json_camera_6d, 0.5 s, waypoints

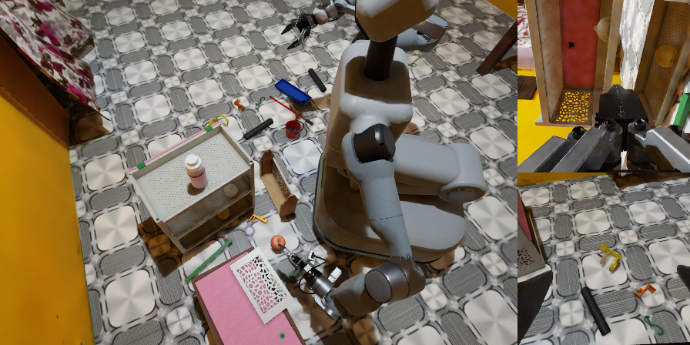R 113 -583 1297, -81 43 41, -22 -86 47, 101. L 84 290 1157, -70 -60 40, 12 45 88, 0. Camera 1366, 0 -50 -87
{"right": {"position": [0.113, -0.583, 1.297], "rotation": [-0.549, -0.290, -0.784, -0.216, -0.857, 0.468], "gripper": 0.101}, "left": {"position": [0.084, 0.290, 1.157], "rotation": [0.707, -0.663, 0.244, 0.117, 0.451, 0.885], "gripper": 0.000}}

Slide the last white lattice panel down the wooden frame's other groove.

{"right": {"position": [0.113, -0.583, 1.297], "rotation": [-0.549, -0.290, -0.784, -0.216, -0.857, 0.468], "gripper": 0.101}, "left": {"position": [0.118, 0.397, 1.136], "rotation": [0.216, -0.847, 0.486, 0.001, 0.498, 0.867], "gripper": 0.000}}
